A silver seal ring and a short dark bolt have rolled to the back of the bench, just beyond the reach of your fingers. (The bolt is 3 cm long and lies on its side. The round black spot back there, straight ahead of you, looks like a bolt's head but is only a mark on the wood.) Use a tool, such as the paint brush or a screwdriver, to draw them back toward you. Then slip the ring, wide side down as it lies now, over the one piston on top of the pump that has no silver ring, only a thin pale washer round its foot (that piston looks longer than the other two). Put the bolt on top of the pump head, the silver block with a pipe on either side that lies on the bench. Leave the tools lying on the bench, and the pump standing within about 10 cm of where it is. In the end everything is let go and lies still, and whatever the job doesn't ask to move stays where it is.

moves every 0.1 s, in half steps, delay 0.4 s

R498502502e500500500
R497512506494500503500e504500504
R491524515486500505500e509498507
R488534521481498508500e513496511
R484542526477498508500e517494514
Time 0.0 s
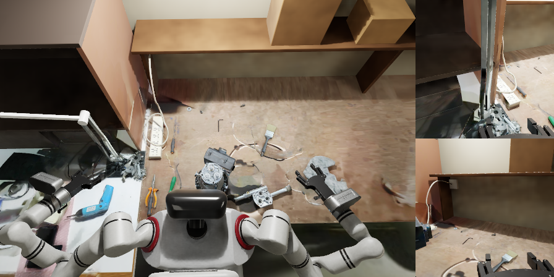C563 R590736335461528588591499541063e582740243 L381739330529560575594498465063e381729244

R483552530473500509500e518494518
R479558532471500507500e520494520
R479564532466502505500e522492524
R481568530464504501500e525490528
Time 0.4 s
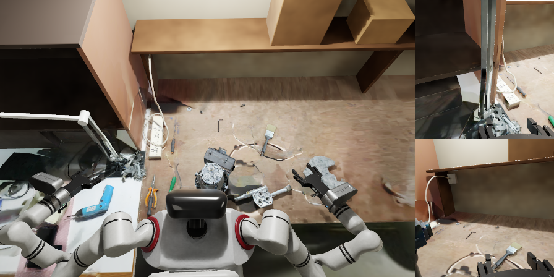C563 R589742338459536584591508540063e584739244 L381739330529560575594498465063e381729244

R483568530464506499500e527488530
R485566528465508495500e527486532
R488564527467508491500e527484534
R492560527471510489500e527482536
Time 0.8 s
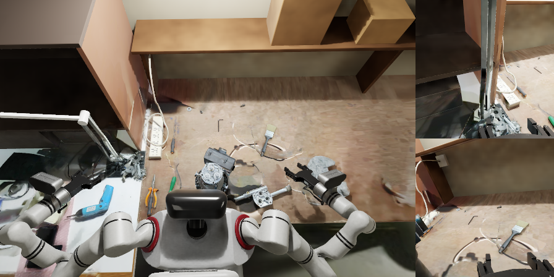C563 R584756344458552574591523535063e588737249 L381739330529560575594498465063e381729244

R498554526474512484500e525482534
R500546526478514482500e525480536
R503536530484514481500e523478536
R505528532490512481500e521478536
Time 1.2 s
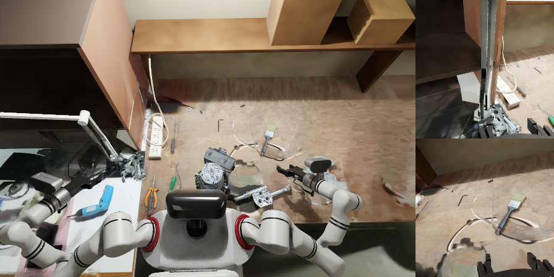C563 R581769348463569562593529523063e593735254 L381739330529560575594498465063e381729244

R505520534496512478500e521476536
R501510536500510480500e519474536
R500502538502508482500e517474537
R497496536506508483500e515474535
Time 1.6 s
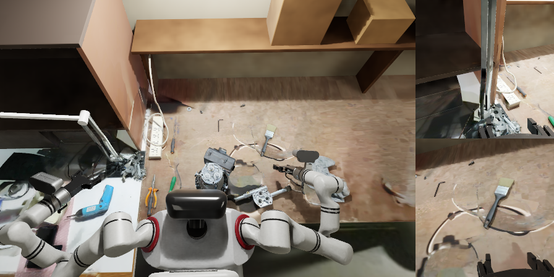C563 R581780353477582552597522507063e598731262 L381739330529560575594498465063e381729244

R493490537509506485500e513476529
R489488533511504489500e511476529
R485486532511502491500e510476523
R485486528511500493500e508478523
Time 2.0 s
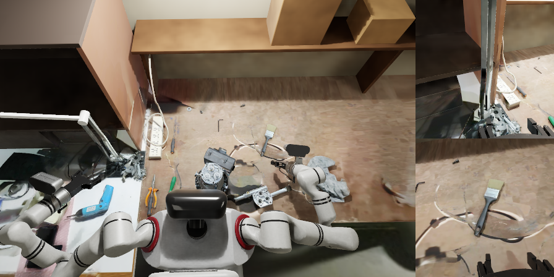C563 R581783361495586552600508496063e602725270 L381739330529560575594498465063e381729244

R484484526512500495500e506482520
R484488520510500495500e506484518
R483490516508498497500e503486516
R487490511e503490510
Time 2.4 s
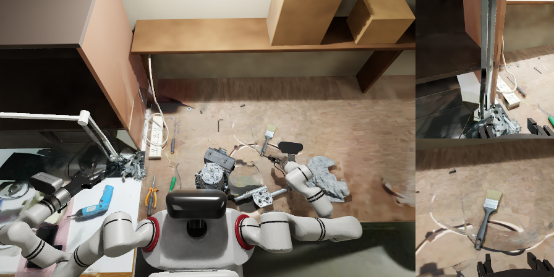C563 R579782367503582557600502492063e604721275 L381739330529560575594498465063e381729244

R493494507e501494508
R494498503e500498504
hold
hold
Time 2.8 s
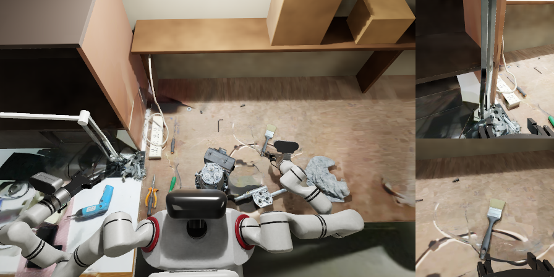C563 R576780370505579562600500491063e605718278 L381739330529560575594498465063e381729244

hold
hold
hold
hold
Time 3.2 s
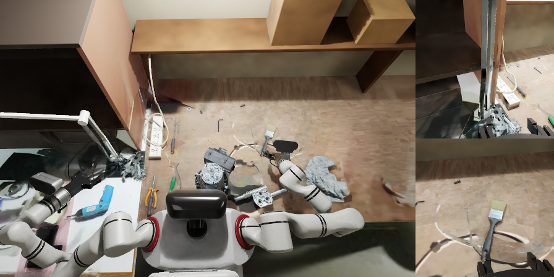C563 R576779371505578562600500492063e605718280 L381739330529560575594498465063e381729244

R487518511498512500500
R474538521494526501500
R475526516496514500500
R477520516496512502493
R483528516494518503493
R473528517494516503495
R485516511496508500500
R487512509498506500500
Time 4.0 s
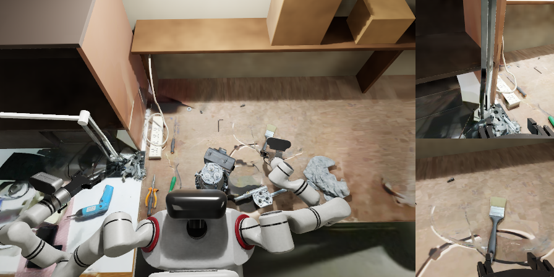C563 R572784373512580559598500479062e600725290 L381739330529560575594498465063e381729244

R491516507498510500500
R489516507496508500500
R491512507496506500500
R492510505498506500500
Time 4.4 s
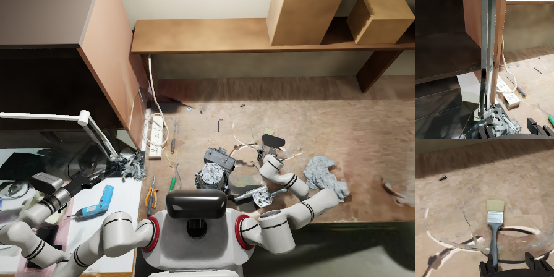C563 R569789376516582555596501471057e595729297 L381739330529560575594498465063e381729244

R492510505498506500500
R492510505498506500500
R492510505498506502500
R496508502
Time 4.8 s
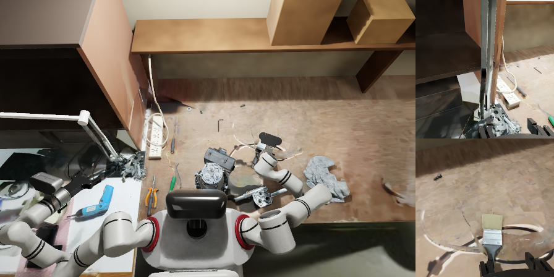C563 R567791377520583552594500465057e591731302 L381739330529560575594498465063e381729244

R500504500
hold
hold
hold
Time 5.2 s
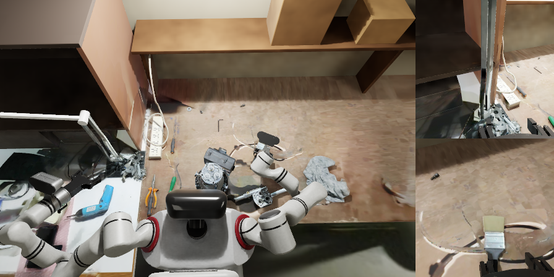C563 R566793378521584551592500461057e588732304 L381739330529560575594498465063e381729244

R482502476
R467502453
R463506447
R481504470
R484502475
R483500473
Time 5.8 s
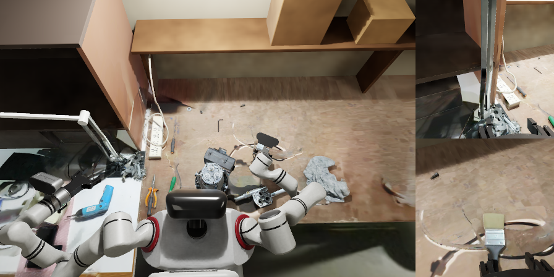C563 R563793375521584551592501460057e587734304 L381739330529560575594498465063e381729244

R481502472
R486502477e501494508
R488502483e503490510
R493498491
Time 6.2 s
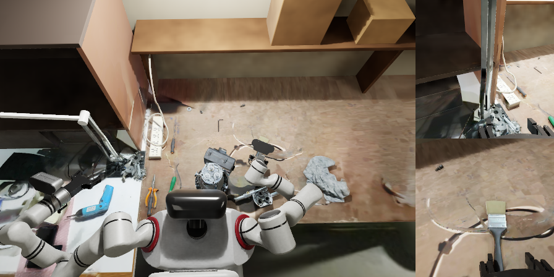C563 R558794368521584550592501460057e586736303 L381739330529560575594498465063e381729244

R493498491
R493500489
R491500489
R493500489e501490510
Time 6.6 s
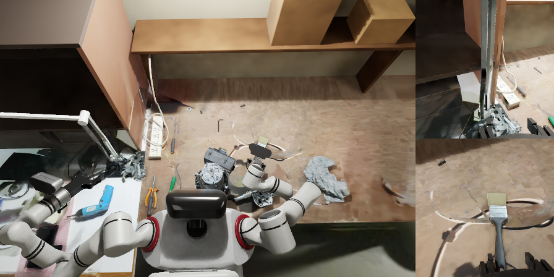C563 R556794364521584550592501460057e585736304 L381739330529560575594498465063e381729244

R495500492e505486512
hold
hold
hold
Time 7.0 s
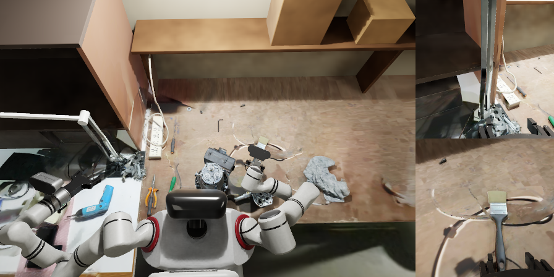C563 R554794362521584550592500460057e584737304 L381739330529560575594498465063e381729244

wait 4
R495520513500504500484
R494540525500510500484
R496538520500508500490
R499528512e497494510
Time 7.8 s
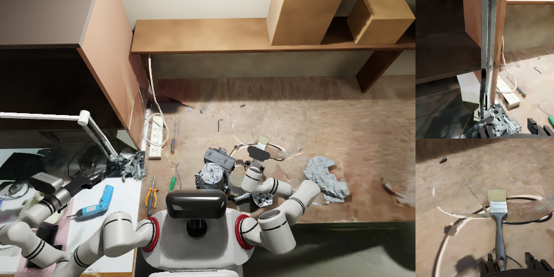C563 R554794361521584550592500461057e585735305 L381739330529560575594498465063e381729244

R501514506500500500460e503488510
R504502504500500498460
R502500502500500498473
R504500500500502500486
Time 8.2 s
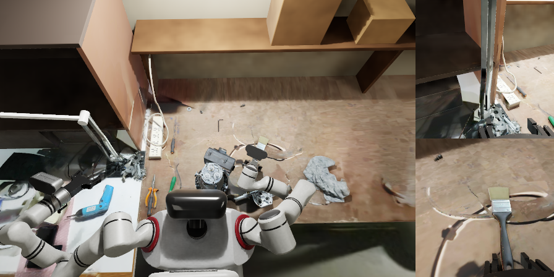C563 R553800365524584549590500457041e582737306 L381739330529560575594498465063e381729244

R504500500500502500486
R504500500500500500486
R505488508
R505476514
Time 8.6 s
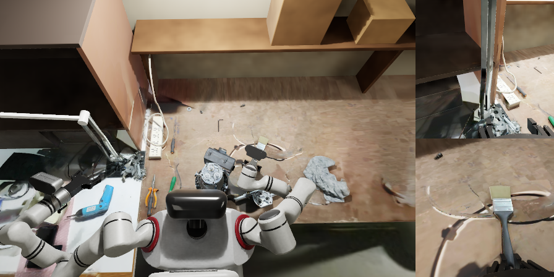C563 R553801365523584549590500457016e583736307 L381739330529560575594498465063e381729244

R509462529
R512458539
R511474527
R505492508
hold
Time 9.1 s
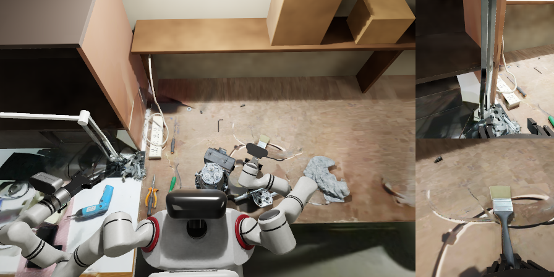C563 R554798367523584549590500457016e583734308 L381739330529560575594498465063e381729244

hold
hold
R495498529500496500490
R489498555498490500490
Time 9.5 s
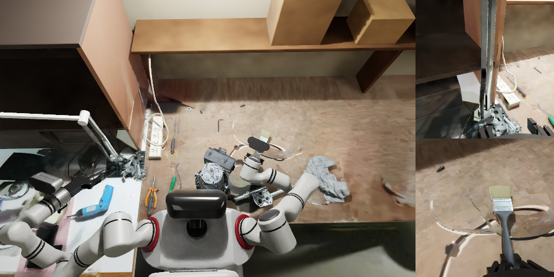C563 R555794371523584549590500457016e584731311 L381739330529560575594498465063e381729244

R482494570500488500490
R483496572500488500490
R481496572502488502490
R486496547502492502490
R484496546500492502490
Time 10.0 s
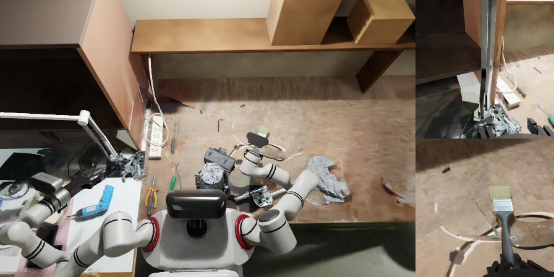C563 R554794378522584549592499461016e582729314 L381739330529560575594498465063e381729244

R482498560500490502490
R475494573502488502490
R480498544500492502490
R470498541500494502490
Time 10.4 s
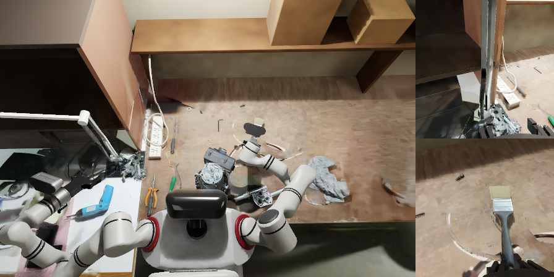C563 R552794391518584551595499468016e579726318 L381739330529560575594498465063e381729244

R462504550498492500490
R451500559500488502490
R443502552500490504490
R438504546502492502490
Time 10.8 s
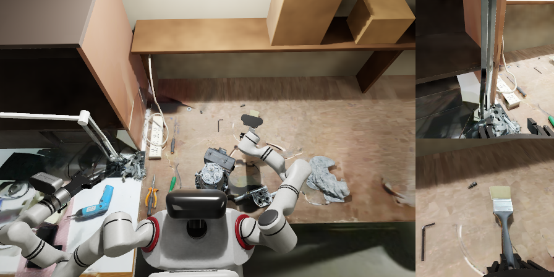C563 R549793402514584552597499474016e574723323 L381739330529560575594498465063e381729244

R432506545502492502490
R454504526
R458508524500496502490
R455518534498496500490
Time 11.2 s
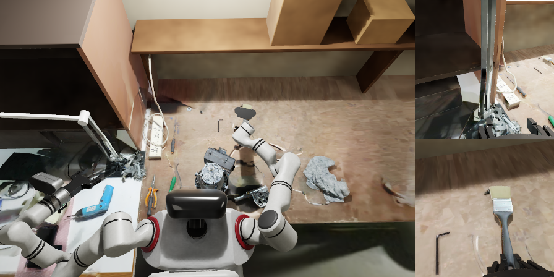C563 R540794413511585552598499480015e565721329 L381739330529560575594498465063e381729244

R461524530
R473526517
R503522506500506502490
R512510503502512502490
